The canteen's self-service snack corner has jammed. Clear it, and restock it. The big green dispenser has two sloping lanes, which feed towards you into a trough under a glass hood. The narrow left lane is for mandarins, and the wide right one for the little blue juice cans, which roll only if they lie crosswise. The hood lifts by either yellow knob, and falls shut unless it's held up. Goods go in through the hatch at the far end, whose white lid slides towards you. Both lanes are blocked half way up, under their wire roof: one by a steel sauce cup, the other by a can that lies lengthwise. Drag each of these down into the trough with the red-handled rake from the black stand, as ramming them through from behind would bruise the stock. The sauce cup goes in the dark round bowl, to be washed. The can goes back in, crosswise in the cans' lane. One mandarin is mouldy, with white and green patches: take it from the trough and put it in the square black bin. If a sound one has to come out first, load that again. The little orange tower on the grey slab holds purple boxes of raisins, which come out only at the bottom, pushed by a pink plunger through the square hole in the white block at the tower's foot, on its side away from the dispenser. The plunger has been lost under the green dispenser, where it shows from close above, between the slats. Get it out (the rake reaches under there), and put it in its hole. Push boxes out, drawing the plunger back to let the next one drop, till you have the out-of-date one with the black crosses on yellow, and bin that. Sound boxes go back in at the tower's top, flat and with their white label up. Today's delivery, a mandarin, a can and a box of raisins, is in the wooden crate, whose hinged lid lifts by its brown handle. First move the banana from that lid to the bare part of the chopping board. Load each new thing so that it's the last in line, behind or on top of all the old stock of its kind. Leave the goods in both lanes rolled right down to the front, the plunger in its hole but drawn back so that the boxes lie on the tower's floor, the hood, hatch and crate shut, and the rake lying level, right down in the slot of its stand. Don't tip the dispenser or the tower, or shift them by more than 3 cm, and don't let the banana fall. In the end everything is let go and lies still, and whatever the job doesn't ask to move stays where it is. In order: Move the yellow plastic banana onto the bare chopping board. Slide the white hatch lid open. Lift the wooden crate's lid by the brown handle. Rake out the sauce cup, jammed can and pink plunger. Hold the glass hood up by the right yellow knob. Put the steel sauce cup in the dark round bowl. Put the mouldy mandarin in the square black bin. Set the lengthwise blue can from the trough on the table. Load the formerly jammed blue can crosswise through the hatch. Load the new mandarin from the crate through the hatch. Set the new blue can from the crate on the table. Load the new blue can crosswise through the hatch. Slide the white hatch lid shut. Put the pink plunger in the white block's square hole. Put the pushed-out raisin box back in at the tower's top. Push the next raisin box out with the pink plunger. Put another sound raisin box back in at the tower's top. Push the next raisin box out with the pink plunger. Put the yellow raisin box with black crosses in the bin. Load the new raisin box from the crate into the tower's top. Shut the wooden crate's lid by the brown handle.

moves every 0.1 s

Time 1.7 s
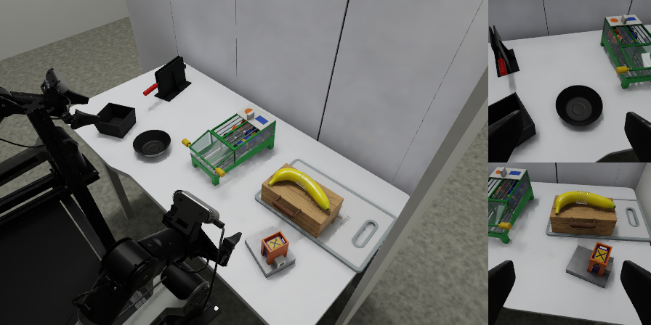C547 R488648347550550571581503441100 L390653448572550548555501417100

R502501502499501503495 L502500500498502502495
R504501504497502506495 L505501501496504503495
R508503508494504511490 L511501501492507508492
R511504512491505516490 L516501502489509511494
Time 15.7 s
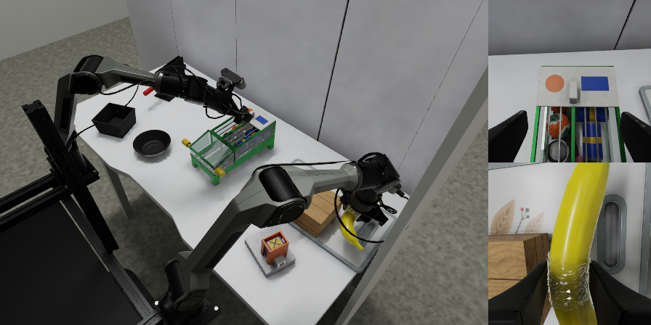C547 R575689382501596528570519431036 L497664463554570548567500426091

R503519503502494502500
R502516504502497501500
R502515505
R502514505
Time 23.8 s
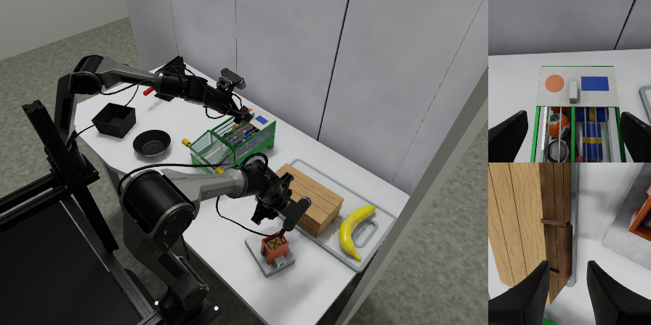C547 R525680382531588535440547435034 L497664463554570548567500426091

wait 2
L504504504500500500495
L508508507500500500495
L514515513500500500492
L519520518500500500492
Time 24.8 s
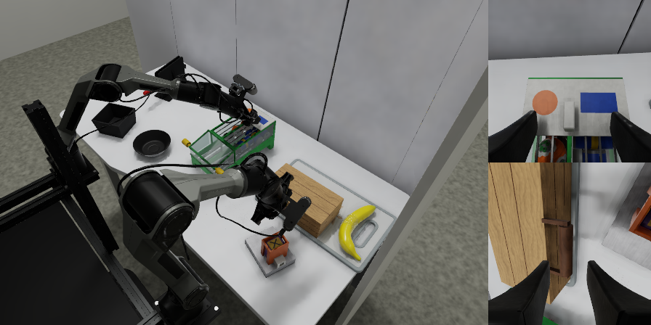C547 R525679382531588536441547435034 L506674470554569548566500425070

L505505508499500500492
L502502504499500500492
L500500503499499500492
L500500503499499500492
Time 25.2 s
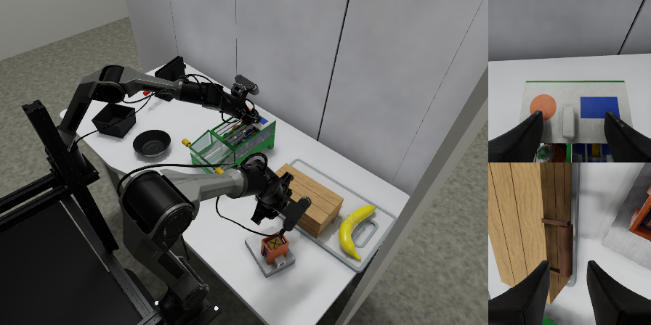C547 R525679382531588536441547435034 L507674470554569548566500425059

L500500502499499500492
L499501502499499500492
L498502503499499500492
L498502503499499500492
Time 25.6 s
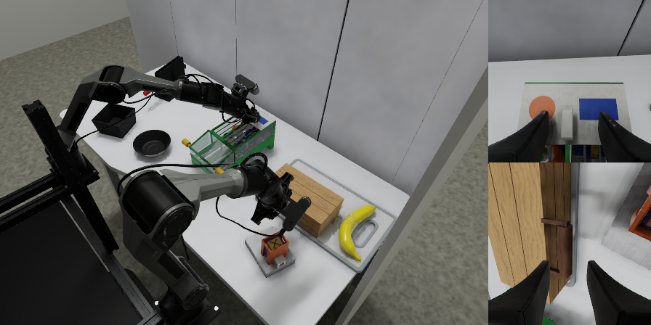C547 R525679382531588535441547435034 L508674470555569548566499425047

L498502503499500501492
L498502503499500501492
L498502502499500501492
L498501503499499500492
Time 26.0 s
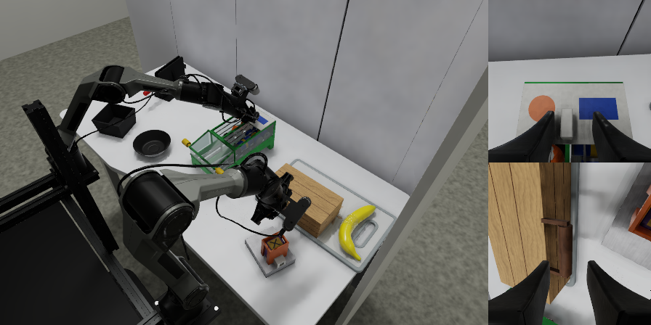C547 R525679382531588535441547435034 L508674470554569548566499425035

L498501503499499500492
L498501503499499500492
L498501503499499500492
L498501503499499500492
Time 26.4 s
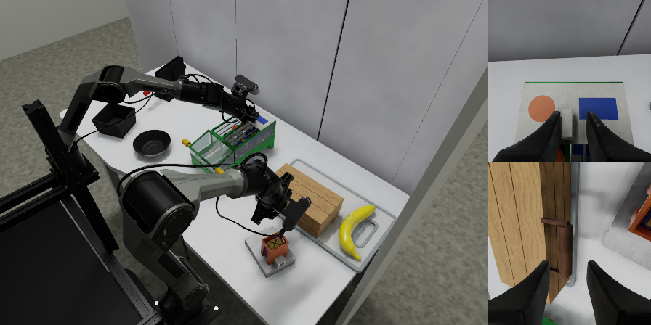C547 R525679382531588535441547435034 L508674470554569548566499425025

L498501503499499500492
L498502503499500500492
L498501502499500500492
L499501501499500500493
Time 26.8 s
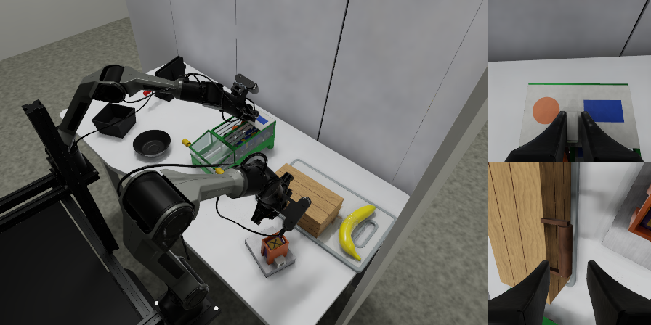C547 R525679382531588535441547435034 L507674472554569548567499426012

L499501500500500500495
L499501499500500500495
L499501498499500500495
L499500499499500500495
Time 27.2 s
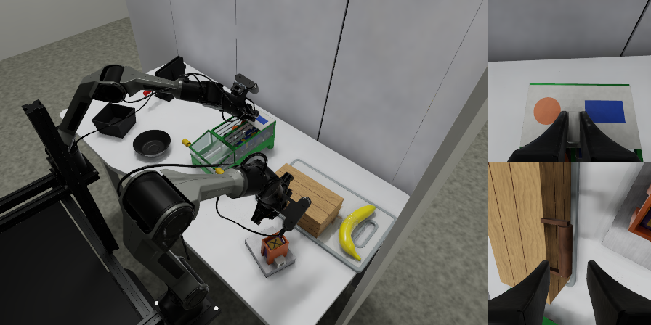C547 R525679382531588535441547435034 L507674472554569548567499426011

L496501495499500500506
L492502492
L484504485
L478505479
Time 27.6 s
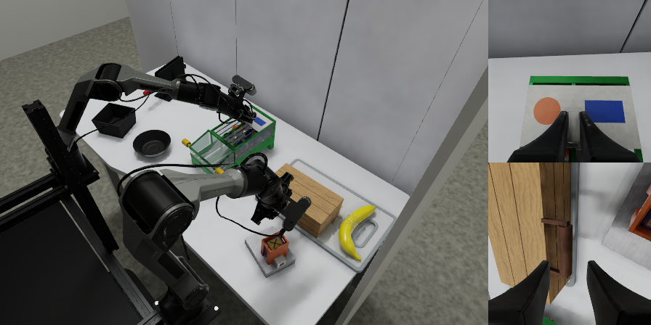C547 R525679382531588535441547435034 L504675469554569548567499426011

L474505476
L473505475
L478505480
L483504484
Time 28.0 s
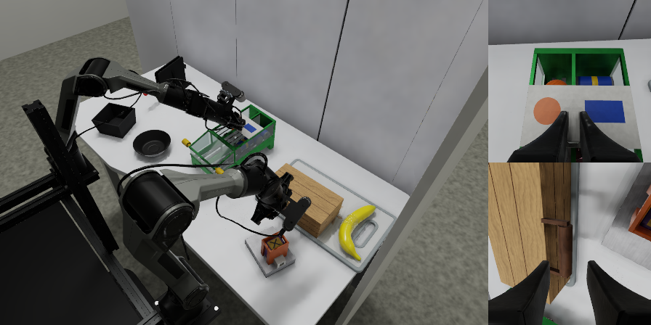C547 R525679382531588535441547435034 L497676463554569548567499426011

L490503491
L495502495
L497501497499500501524
L497501497499500501524
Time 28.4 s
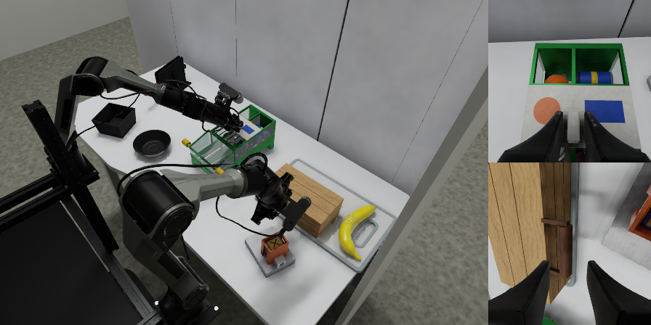C547 R525679382531588535441547435034 L496676461554569548567499426027

L497501497500500501514
L497501497
L497501498
L497501498
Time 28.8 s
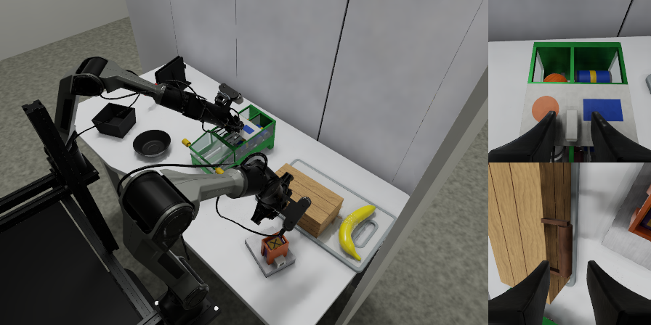C547 R525679382531588535441547435034 L496676461554569548567499426034

L497501499
L494496497500500501505
L492492495500500501505
L484482489500500501518
L477475484500500501516
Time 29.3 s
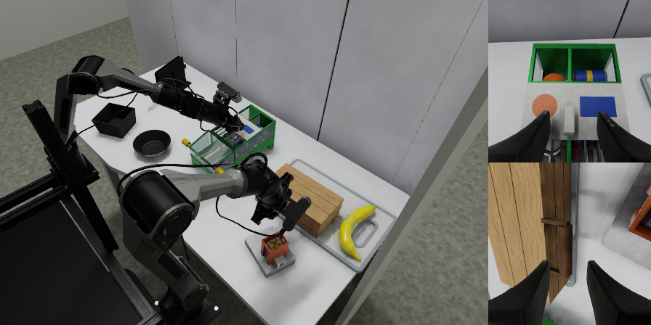C547 R525679382531588535441547435034 L495674459556569547566498425046

L474477483500499502533
L474483486500499502526
L477490490500499503514
L480494492
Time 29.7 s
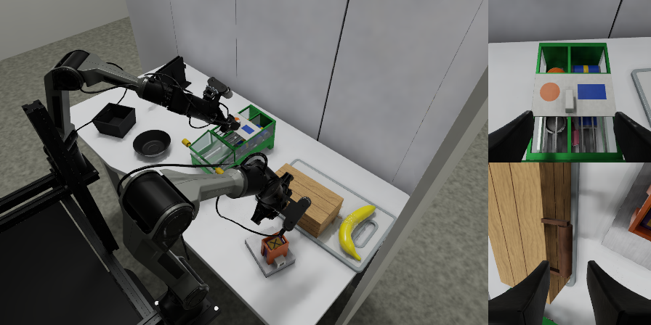C547 R525679382531588535441547435034 L489666454556569546565497424079

L483496494
L486497496
L487498496500498502511
L487498496500498502511
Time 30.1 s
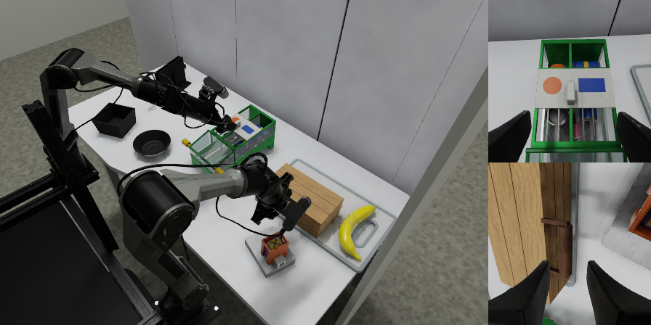C547 R525679382531588535441547435034 L486665452556569546565498424086

L486498496500498501506
L486497497
L488498498
L491498500
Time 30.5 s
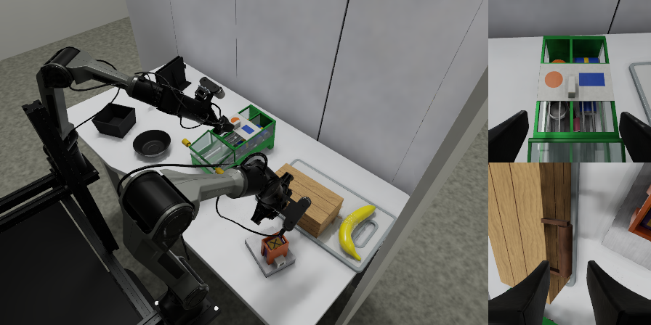C547 R525679382531588535441547435034 L484664450556569546565497424089

L493499501
L494500502
L494500502
L494500502
L494500502
L494500502
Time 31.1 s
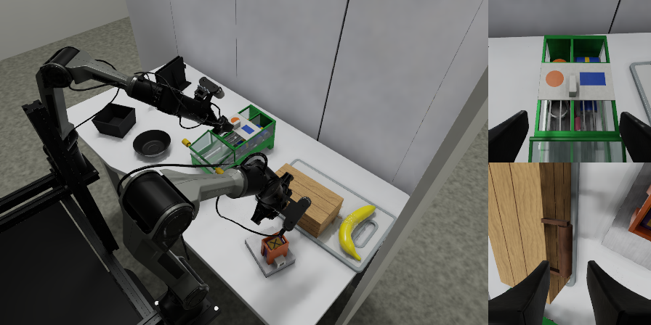C547 R525679382531588535441547435034 L483664450556569546566497425089

L495499501
L497499501
hold
hold
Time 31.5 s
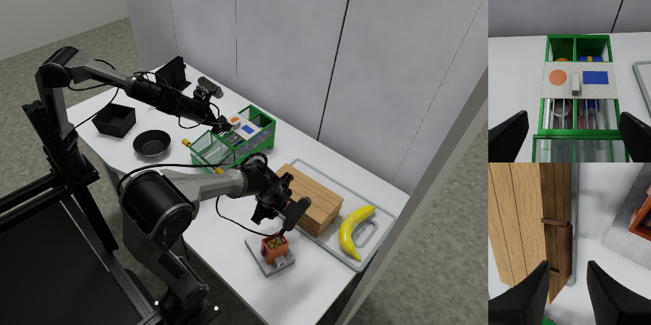C547 R525679382531588535441547435034 L482664451555569547566498425089

hold
R502504502
R504508504
R507515508500499499500
R510522511
R510524512
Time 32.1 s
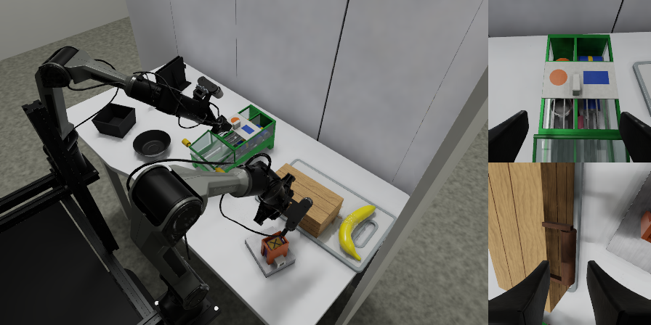C547 R527683384531588535441547434034 L482664451555569547567498425089

R509524510
R506520508
R504516506
R502510503
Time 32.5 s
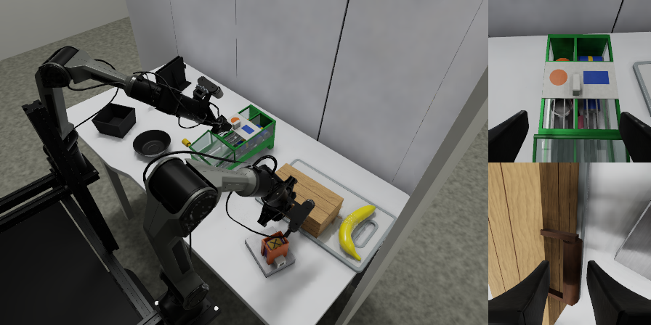C547 R530688386532588536442548434034 L482664451555569547567498425089

R500507501
R500506500501500500495
R500506500501500500495
R499506500500500500495
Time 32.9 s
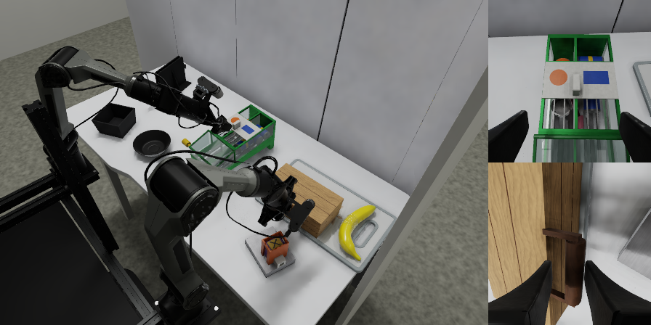C547 R530688387532587537443549434029 L482664451555569547567498425089

R499506498499501501495
R499506498499501501495
R499506498499501501495
R499506499499500501495
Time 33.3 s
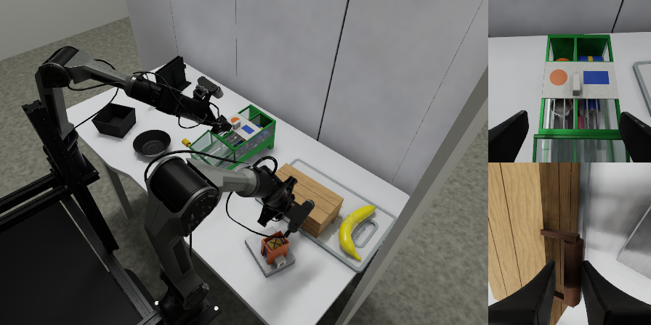C547 R530688387532587536442548435022 L482664451555569547567498425089

R500505499499500500495
R500505500500500500495
R500505500500500500495
R501504501500500500495
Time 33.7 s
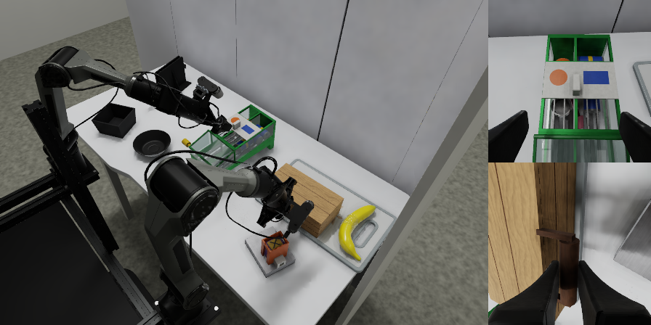C547 R529689386532588536442548434016 L482664451555569547567498425089

R501504501500500500495
R501503501500500500495
R502503501500500500495
R502496502501500499508
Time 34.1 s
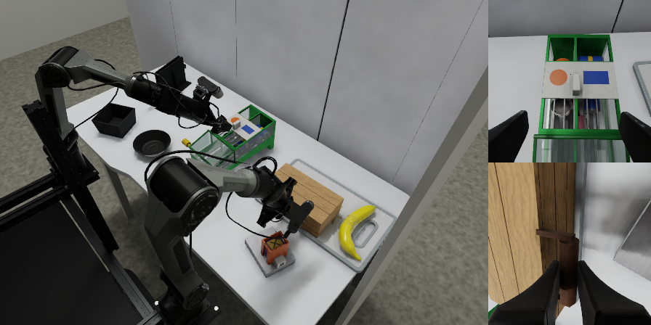C547 R529689386532588536442548434016 L482664451555569547566498425089

R502489502502500498500
R504474504504500497500
R507459507505500495500
R511451512506500494500
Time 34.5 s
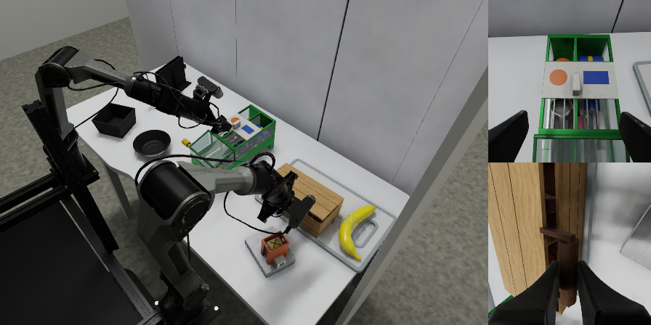C547 R530681387533586538443551436016 L482664451555569547566498425089

R515448516507500494500
R520449521508500493500
R524450526508500492500
R528455530508501492500
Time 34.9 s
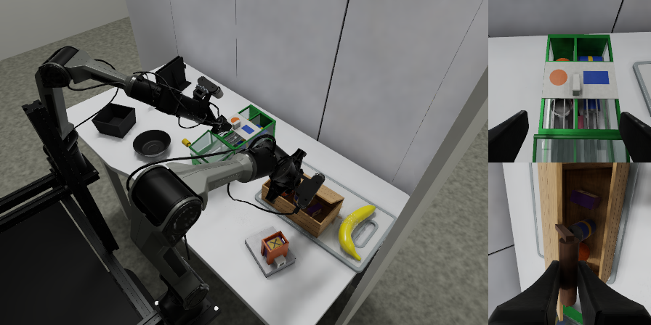C547 R536665393539581544447559440016 L482664451555569547566498425089

R530461533508501493500
R529472532506500495500
R529478532506500495500
R524485526504500496500
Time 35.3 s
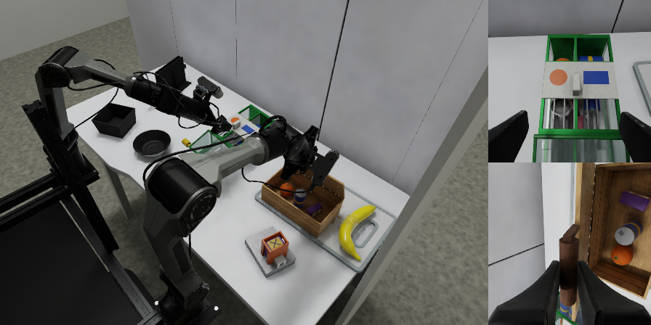C547 R545656403544575549450566444016 L482664451555569547566498425089

R525490527505500496500
R528492530505500496500
R524494526504500496500
R523498525505500496500
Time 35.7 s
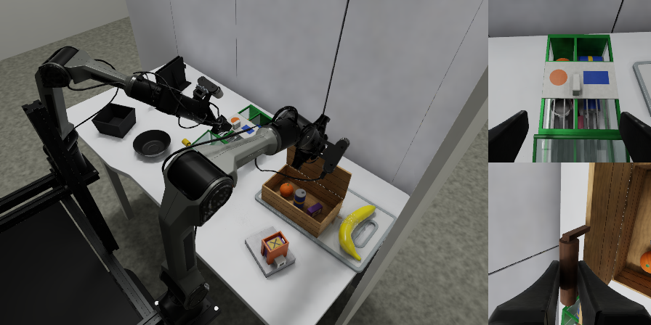C547 R552654411546572552452570446016 L482664451555569547566498425089

R523500525505500496500
R523502525505500496500
R522504523504500496500
R517505517503500497500
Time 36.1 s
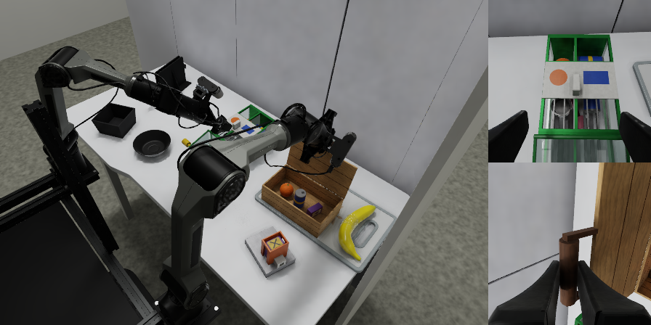C547 R558654418549568555455573449016 L482664451555569547566498425089

R513504513503500497500
R508503508
R506503506
R504502504501500499520
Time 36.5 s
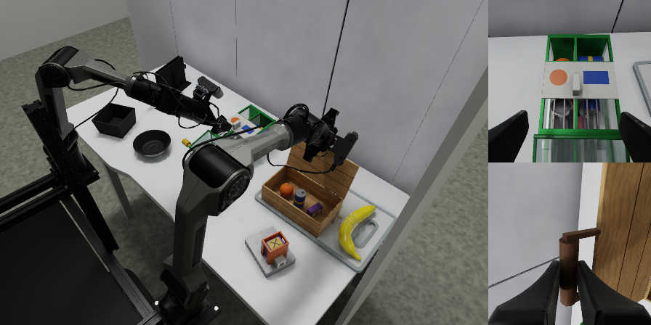C547 R560655420550567556456575450020 L482664451555569547566498425089

R504502503501500499520
R503502503501500500511
R503502503
R503502503
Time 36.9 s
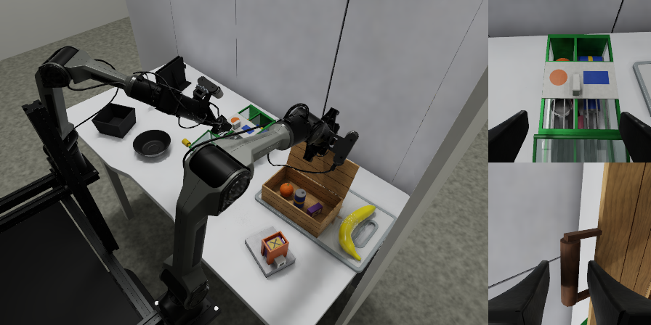C547 R560655420550566556456575450035 L482664451555569547566498425089

R503502502
R500499499
R497496496
R492489490
R486483484
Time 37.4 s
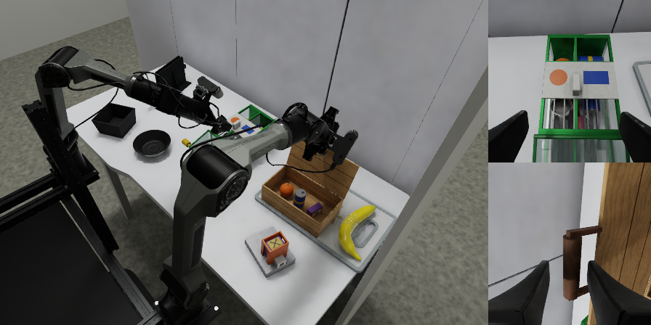C547 R559652419550566556456575450035 L482664451555569547566498425089

R486484484
R488487486
R494495491
R497501495
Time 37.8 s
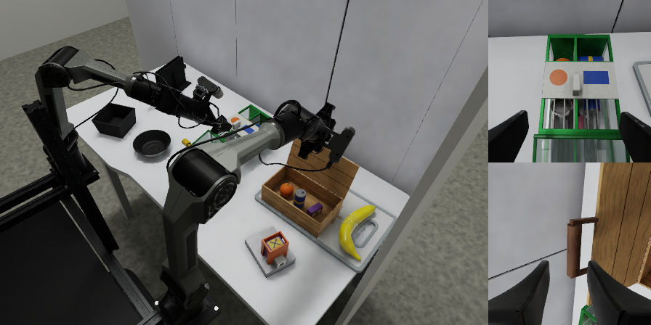C547 R555647416550565557457576451035 L482664451555569547566498425089

R499503497
R500503497
R500503498
R500503498
R500503498
R500503498
R500502498
R501502498
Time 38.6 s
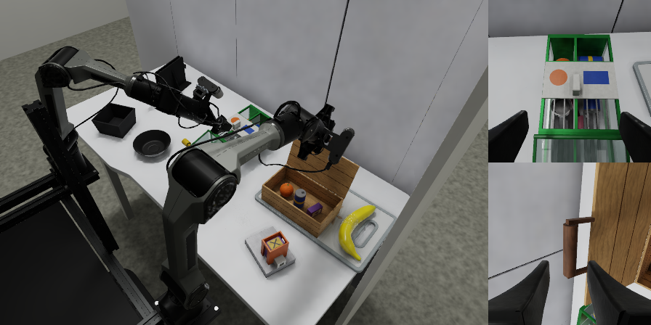C547 R555648415549566556457575450035 L482664451555569547566498425089

hold
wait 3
L494501506500500502495
L488502512499500504495
L479505522499499507485
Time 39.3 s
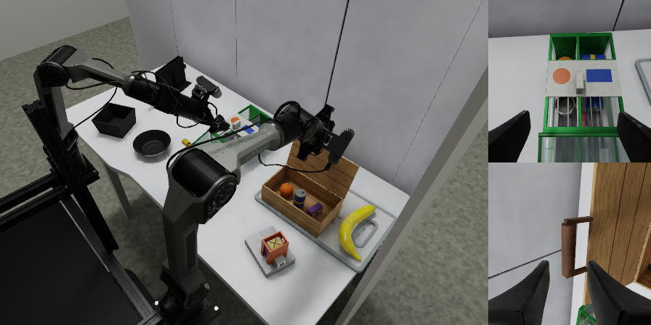C547 R555648415549566556456575450035 L481664451554570547566500425085

L473507529498498509488
L472507530497497509494
L471508531496497509500
L470508531496497508500
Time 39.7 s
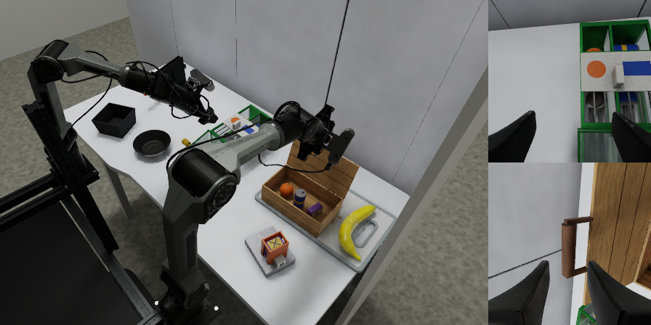C547 R555648415549566556456575450035 L471665462545576547567506426074

L469508532496497508500
L469508531495497508500
L469508531495496507500
L470508530495496507500
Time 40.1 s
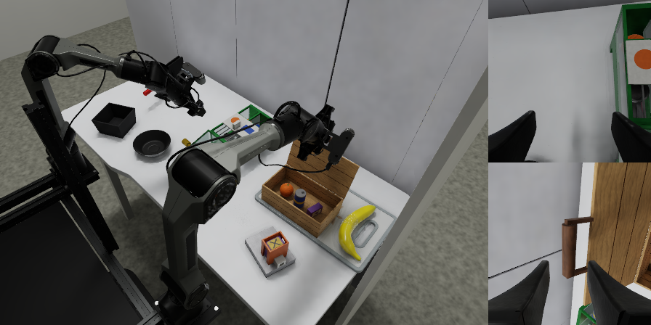C547 R555648415549566556456575450035 L460667473535582546569510428074

L470507531495495506500
L470507531494495505500
L469507531494495505500
L469508530494495504500
